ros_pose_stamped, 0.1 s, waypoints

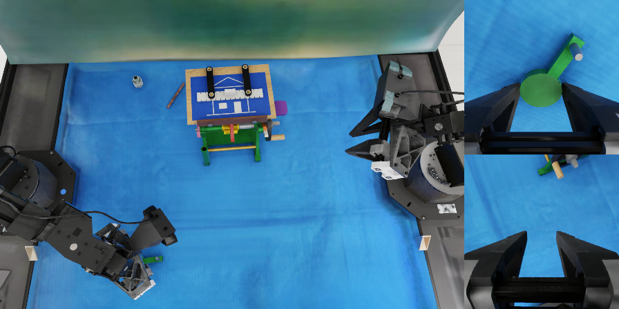R 20 -231 226, 20 54 -82, 94 -35 0, 31. L -165 219 12, 0 0 -100, -81 -59 0, 44. Camera -207 3 771, 36 -1 -93, -3 -100 0
right_pose: {position: {x: 0.0201, y: -0.2311, z: 0.2256}, orientation: {x: -0.782, y: -0.545, z: -0.247, w: 0.172}}
right_gripper: {position: 0.0311}
left_pose: {position: {x: -0.1648, y: 0.2188, z: 0.0122}, orientation: {x: -0.891, y: 0.453, z: 0.001, w: 0.001}}
left_gripper: {position: 0.0435}

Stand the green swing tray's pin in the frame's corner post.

right_pose: {position: {x: 0.0202, y: -0.2312, z: 0.2258}, orientation: {x: -0.786, y: -0.541, z: -0.245, w: 0.171}}
right_gripper: {position: 0.0322}
left_pose: {position: {x: -0.1649, y: 0.2168, z: 0.0202}, orientation: {x: -0.892, y: 0.451, z: -0.001, w: 0.001}}
left_gripper: {position: 0.0315}
